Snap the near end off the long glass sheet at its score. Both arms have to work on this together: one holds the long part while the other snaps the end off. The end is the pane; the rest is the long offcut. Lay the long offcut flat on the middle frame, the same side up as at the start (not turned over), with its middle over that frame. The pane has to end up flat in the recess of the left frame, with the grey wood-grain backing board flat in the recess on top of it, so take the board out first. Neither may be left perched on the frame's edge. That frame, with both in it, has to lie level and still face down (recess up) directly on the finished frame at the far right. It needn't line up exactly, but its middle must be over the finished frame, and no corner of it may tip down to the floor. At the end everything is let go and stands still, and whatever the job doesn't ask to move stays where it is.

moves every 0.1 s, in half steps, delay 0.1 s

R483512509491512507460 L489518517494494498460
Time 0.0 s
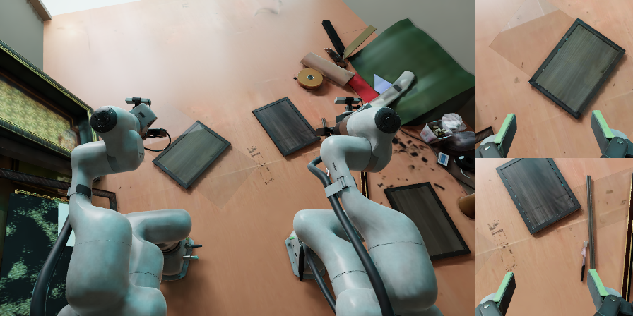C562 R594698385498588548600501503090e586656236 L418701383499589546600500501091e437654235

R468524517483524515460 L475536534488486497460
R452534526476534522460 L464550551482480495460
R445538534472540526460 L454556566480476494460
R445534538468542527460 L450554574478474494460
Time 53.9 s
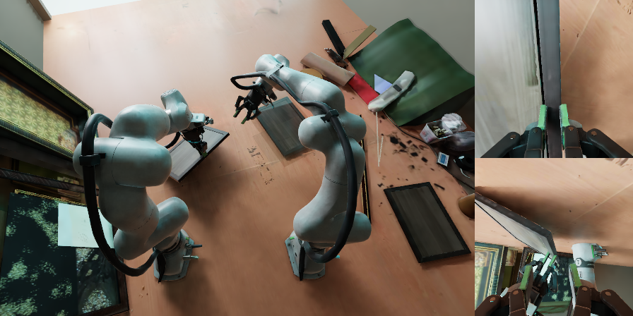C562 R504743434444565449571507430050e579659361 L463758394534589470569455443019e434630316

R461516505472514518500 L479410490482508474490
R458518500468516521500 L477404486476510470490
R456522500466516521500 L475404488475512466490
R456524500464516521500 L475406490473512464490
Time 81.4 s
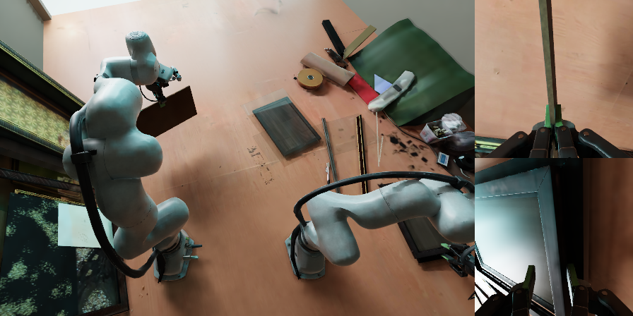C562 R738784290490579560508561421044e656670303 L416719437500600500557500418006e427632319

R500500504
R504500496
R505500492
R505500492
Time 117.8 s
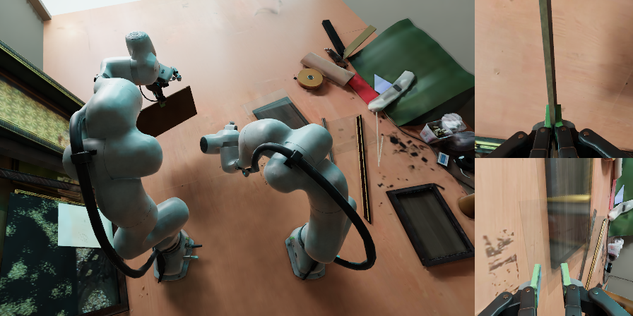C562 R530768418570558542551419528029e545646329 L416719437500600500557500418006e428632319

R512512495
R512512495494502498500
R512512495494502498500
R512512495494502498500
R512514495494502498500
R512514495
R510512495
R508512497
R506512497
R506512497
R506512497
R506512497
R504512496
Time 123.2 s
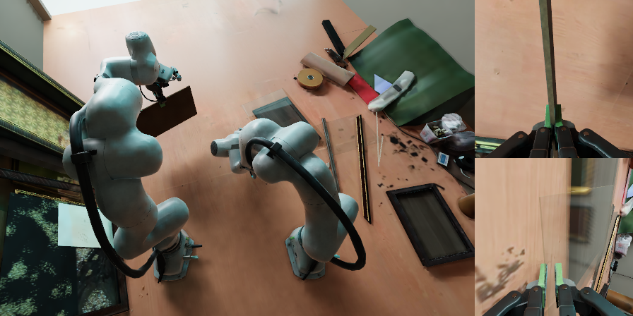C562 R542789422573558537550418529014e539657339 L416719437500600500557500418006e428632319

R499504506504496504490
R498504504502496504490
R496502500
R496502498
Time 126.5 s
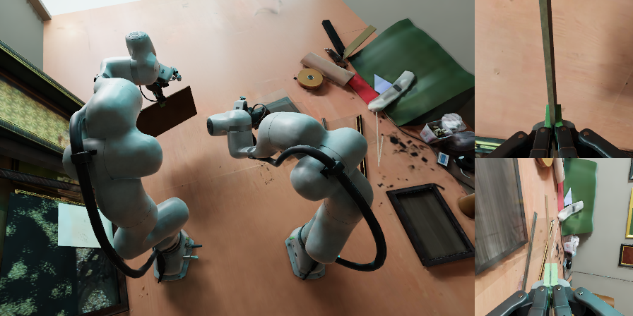C562 R546725427579539547535408518003e560635319 L416719437500600500557500418006e428632319

R515456493501506486496
R515456493501506486496
R515456493501506486496
R515456493501506486496
R512458495501506488496
R508466497501504490496
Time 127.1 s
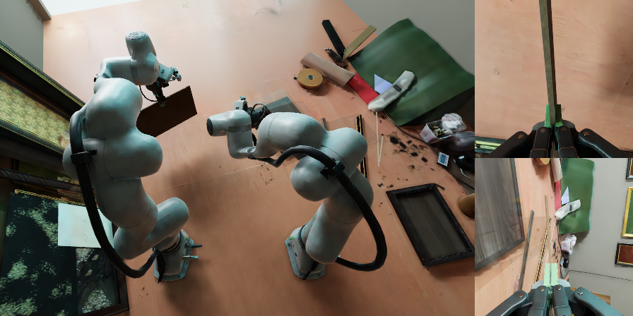C562 R547723427580537547533407518003e560635319 L416719437500600500557500418006e428632319

R506476501501504494496
R506484501501504494496
R508488501
R508490501
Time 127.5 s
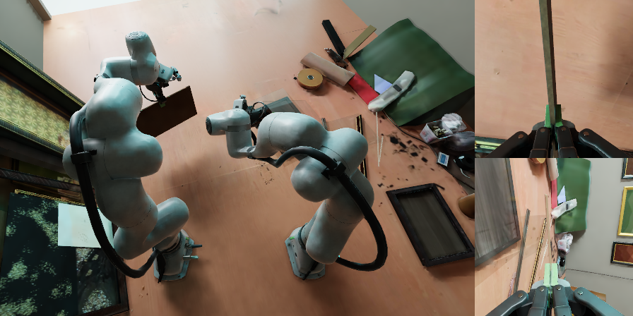C562 R547721426581536546531407518003e560635319 L416719437500600500557500418006e428632319

R506490501
R506490501
R506490501
R506490501
R506490501
R504492500
R502496502
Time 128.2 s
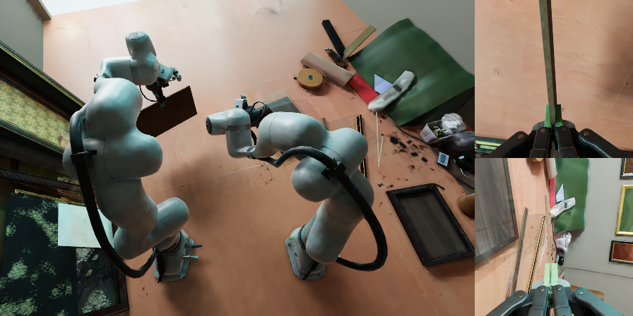C562 R548720426582535545530406517003e560635319 L416719437500600500557500418006e428632319

hold
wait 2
R507502507500502500496e498502504
R535504517500510500496e497506514
R578510531500524502496e496510528
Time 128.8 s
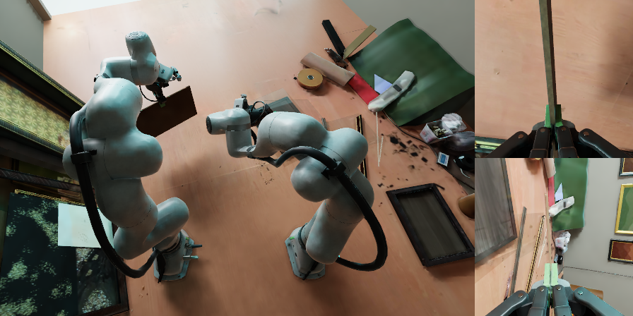C562 R549719426583534545530406517003e560635319 L416719437500600500557500418006e428632319

R631518545498538502496e496516548
R684526554496554504496e500524568
R731536551493568507496e507532587
R768542540493578509496e516540602
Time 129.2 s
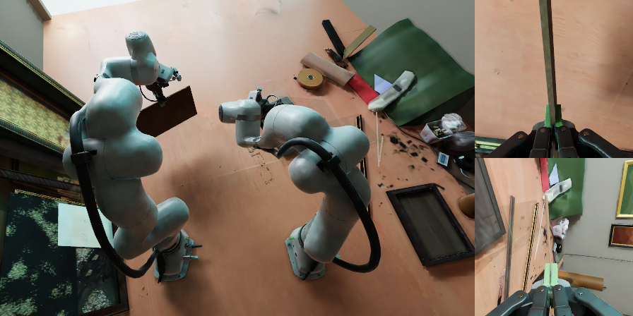C562 R569720433589534530532406511003e561636324 L416719437500600500557500418006e428632319

R797546521495586510496e529548613
R708538509497564508496e521540586
R719542492499566508496e535544591
R742546466501572510496e552552595
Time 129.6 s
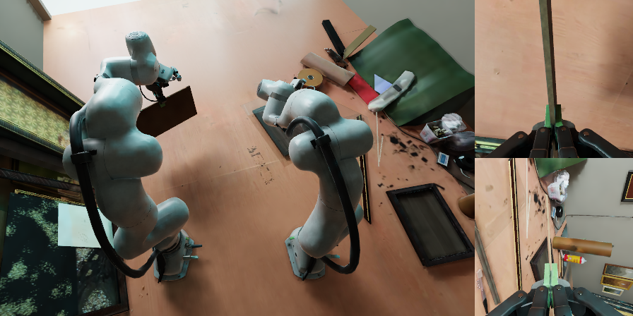C562 R612723435593536493536407499003e567641337 L416719437500600500557500418006e428632319

R795548432503586510496e580560603
R730540443501568508496e567550582
R744540418503570508496e586556579
R744544390505574506496e600562575
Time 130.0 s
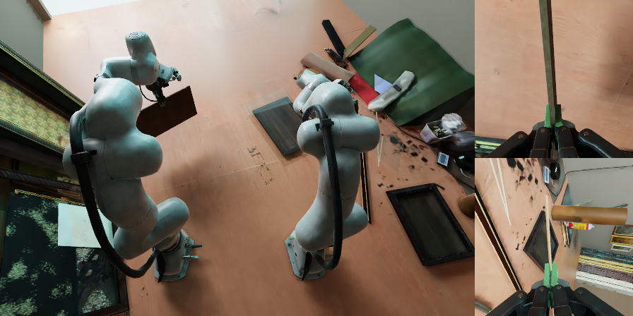C562 R658728424582538456534407484003e579648350 L416719437500600500557500418006e428632319

R769546350507582507496e625570569
R700540384506562504496e600558553
R696540364506562504496e611562541
R683542351508562503496e616564532
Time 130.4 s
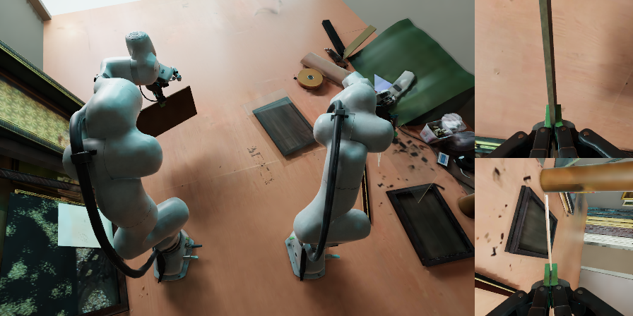C562 R691731404563540433528408472003e592654356 L416719437500600500557500418006e428632319

R688542321508566501496e627568521
R685542303508564501496e636570509
R663542309508558501496e629566499
R626540336508550501496e611560493
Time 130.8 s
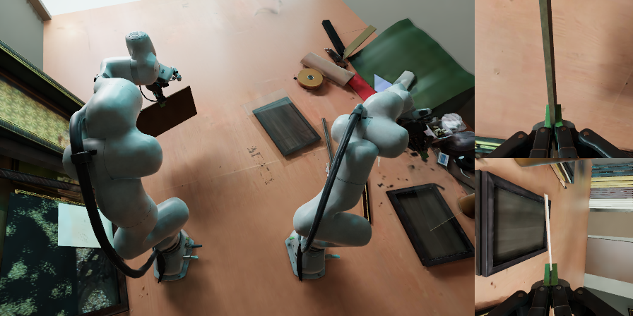C562 R723735371536541416516409462003e611662358 L416719437500600500557500418006e428632319

R588534379508538501496e587552491
R554528428506526501496e559540495
R527522470504514500496e534528501
R508518497504508500496
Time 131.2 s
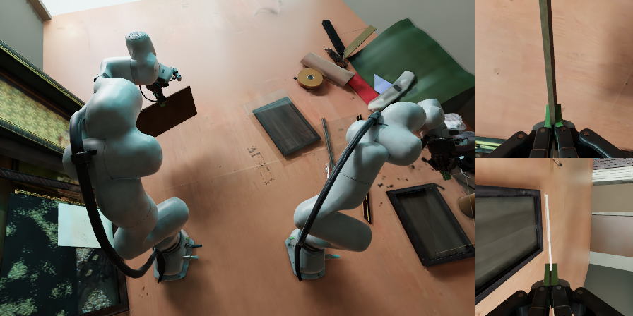C562 R734737355524542412510409459003e621666356 L416719437500600500557500418006e428632319

R499516506504506500496
R500514502506506501496
R500514498506506502496
R500516496506506502496
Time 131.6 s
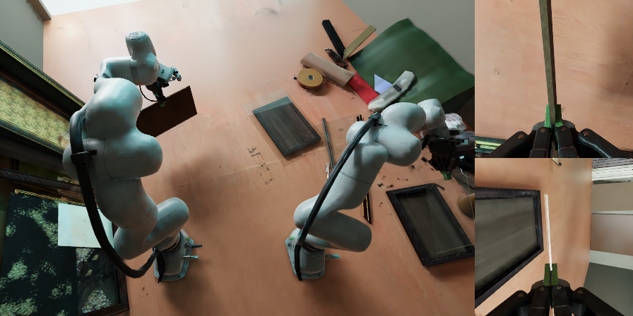C562 R734737355524542412509409459003e622668357 L416719437500600500557500418006e428632319

R501516494504506502496
R501516494504504502496
R502516494504504502496
R502516494504504502496
R502516494504504500496
R501528490504504504496
R499540486503504506496
R500550482503504508496
R498554480503504510496
R500552480505504510496
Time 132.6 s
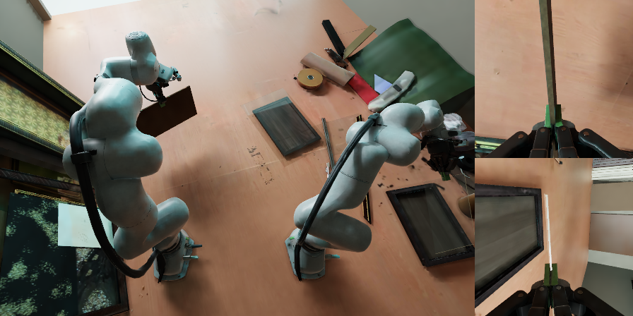C562 R734739355523541412511409461003e623669357 L416719437500600500557500418006e428632319

R503546482507504509496
R507542485508504505496
R511538487508504503496
R515538489510504503496
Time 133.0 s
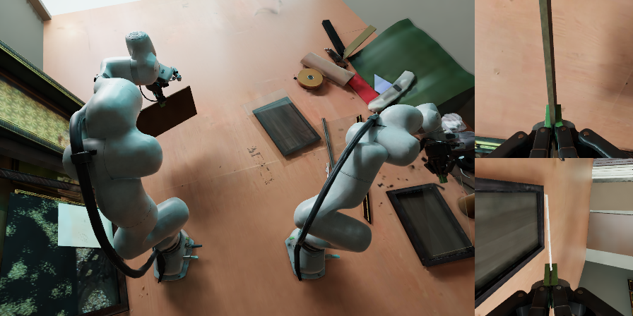C562 R733743354521540411513408462003e623671358 L416719437500600500557500418006e428632319

R517540491510504503496
R521540494510502503496
R520536496510502501496
R518532496510502501496
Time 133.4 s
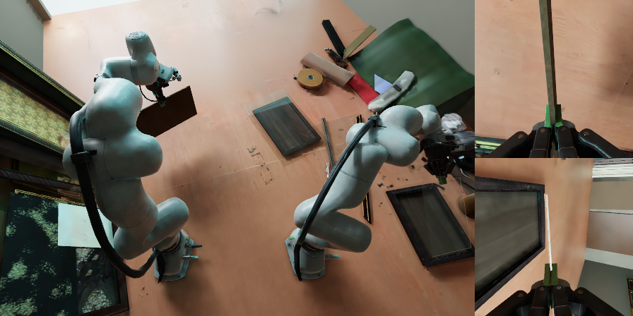C562 R734744353520540411513408462003e624672358 L416719437500600500557500418006e428632319

R516530497510502501496
R514528497510502501496
R514528497510502501496
R514528495510502501496
R514528495510502501496
R514528495510502501496
R514528495510502501496
R514528495510502501496
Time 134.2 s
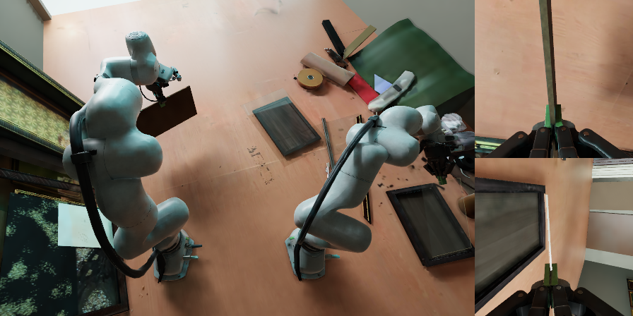C562 R734746353521540411513408462003e625673358 L416719437500600500557500418006e428632319

R512524495510502501496
R508516497506502501496
R504506500
R500502504
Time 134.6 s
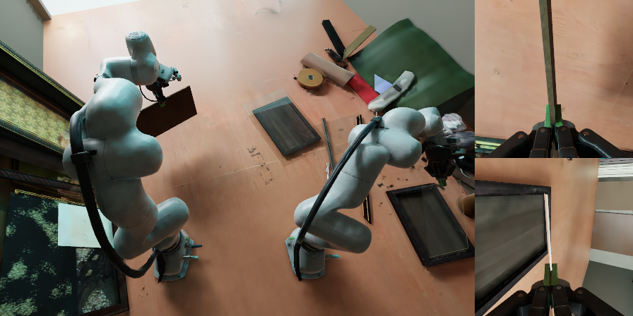C562 R736748352520543412514410459003e626673358 L416719437500600500557500418006e428632319

R498502506
R498502504
R498504502
R498504502
R496504502
R496504502
R496502502
R496502502
R496502502
R496502502
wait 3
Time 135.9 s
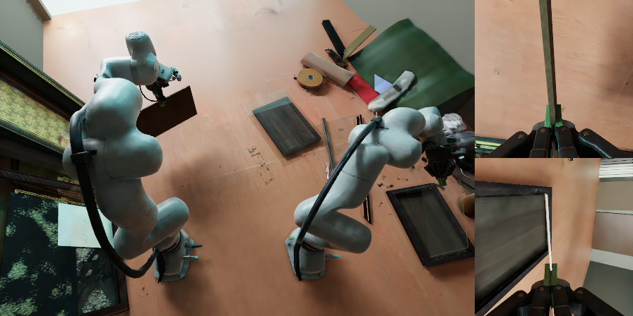C562 R736748353520544412514410459003e626673357 L416719437500600500557500418006e428632319

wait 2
R499502492
R499504488500502496496
R500504482
R502506476
R502504476
R504504476500500496496
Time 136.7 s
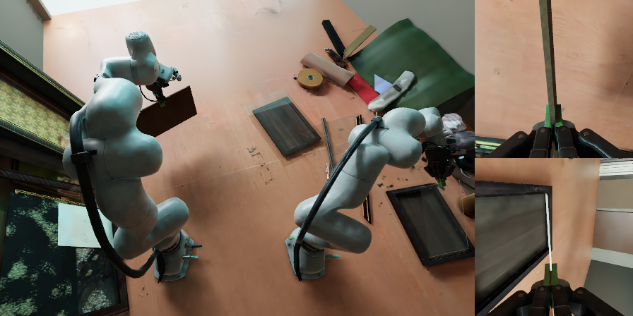C562 R736749352519543412512410458003e626673357 L416719437500600500557500418006e428632319

R504502478
R504502476
R504500476
R504498478
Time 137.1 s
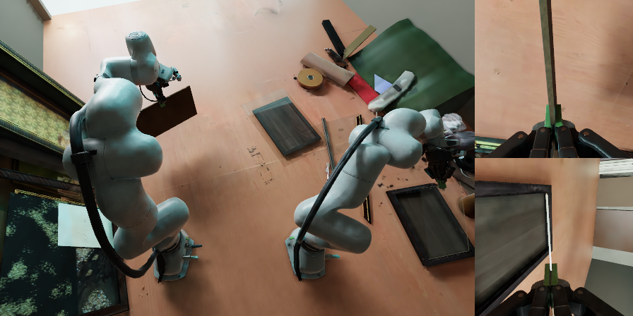C562 R736750350519543412511410458003e627673357 L416719437500600500557500418006e428632319

R503498482
R501498486
R501496488
R501496488
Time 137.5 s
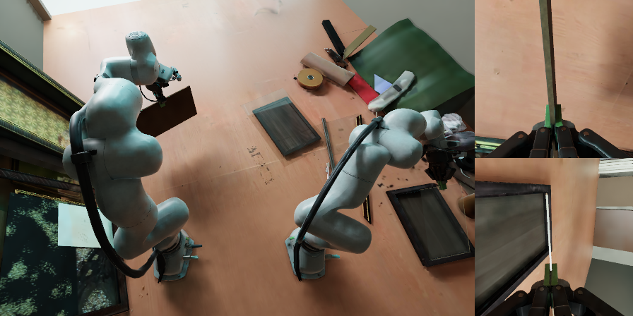C562 R736750349518543412511410458003e627673357 L416719437500600500557500418006e428632319

R501496488
R501496488
R501496490
R499496492
R498496496
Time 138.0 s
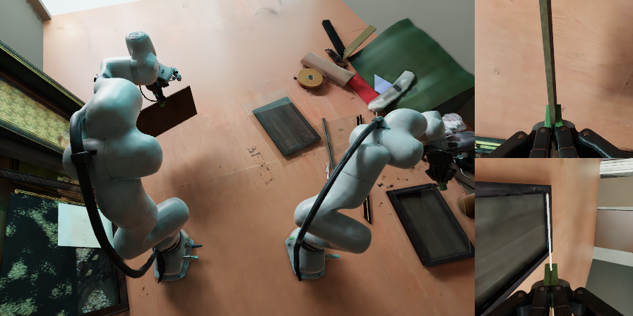C562 R736750348519544412511410457003e627672357 L416719437500600500557500418006e428632319

R498496498
hold
hold
hold
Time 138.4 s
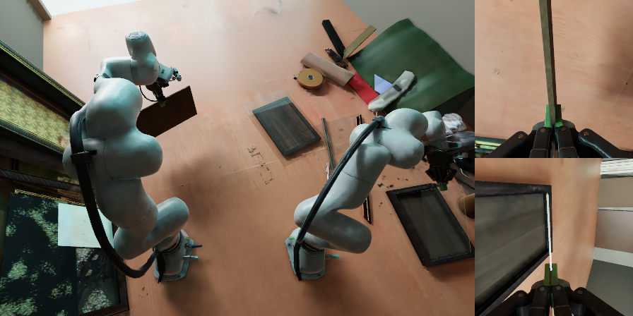C562 R736750348519544412511410457003e626671356 L416719437500600500557500418006e428632319

R498500498502500498526 L530502503502502500494
R496502496504502498526 L558502507506502501494
R495504494508504501524 L584504509508502501494
R495506494510506501514 L597504510512502499494
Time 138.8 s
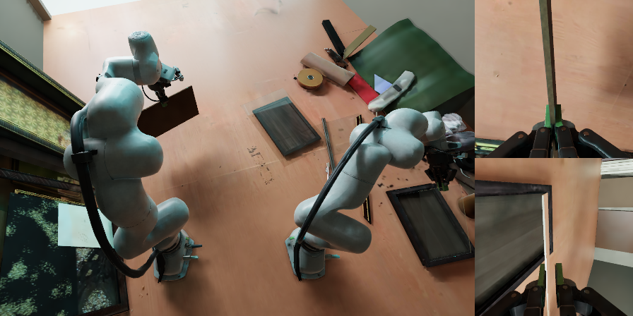C562 R736750347519545413511411457020e626670356 L420719438500600501556501417006e428631319

R494524499518504502519 L599508510514502499494
R494544505524504504515 L597510510516502499494
R493560509530504506511 L596510508516500499494
R491566513532506507500 L596510508516500499494
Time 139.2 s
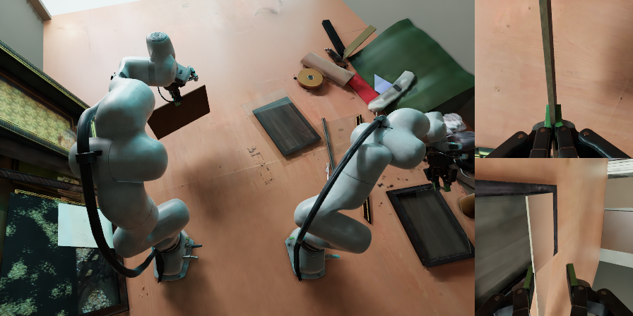C562 R736752347519550415511413452044e626669355 L435719439499600505554505416006e432631318

R491568513534506507500 L594510508514500499494
R491568513534506507500 L594510510514500499494
R491568511535506509500 L591510512516500499494
R491566511535506509500 L589510512516500499494
